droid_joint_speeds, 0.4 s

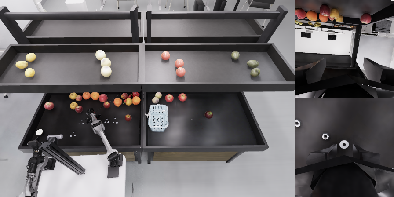R joints 30 155 -126 2 64 -1, 449 -29 31, 4 3 -100, -51 86 1, 32. L joints 3 0 2 6 14 -10, 182 312 276, 99 8 -15, -9 99 -9, 86. Camera -445 -565 1627, 60 -2 -80, -4 -100 0

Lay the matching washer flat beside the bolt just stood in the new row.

[0.00, 0.00, 0.06, 0.00, -0.06, 0.00, 0.61, 0.00, 0.00, 0.00, 0.00, 0.00, 0.00, 0.00]
